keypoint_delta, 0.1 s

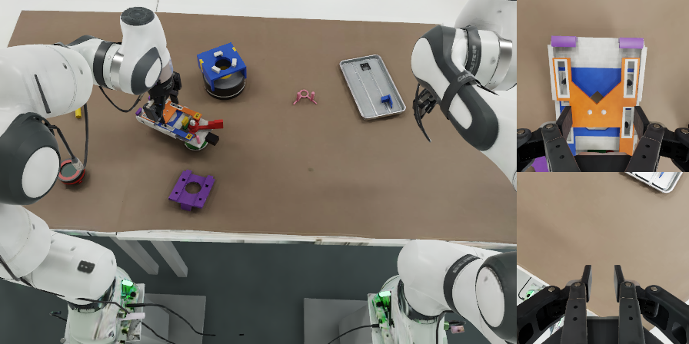R 409 784 553, 0 100 0, 79 0 61, 28. L -238 951 660, 1 100 -1, 44 0 90, 70. Camera 1031, 2 90 44, 100 -2 0

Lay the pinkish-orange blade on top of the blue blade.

R500500500497500497504500503 L499501498483500464519501536
